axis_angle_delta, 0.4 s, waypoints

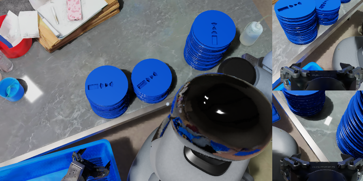R 10 -412 85, 48 14 -86, 27 -96 0, 103. L 282 132 156, 4 -62 -79, -100 -6 0, 103. Camera 84 186 1311, 16 -29 -94, -87 -50 0

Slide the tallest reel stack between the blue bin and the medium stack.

right position: -0.9 -10.3 -3.7; rotation: -0.02 0.09 -1.00 13.8
left position: 0.0 0.0 0.0; rotation: -0.11 0.37 -0.92 0.1
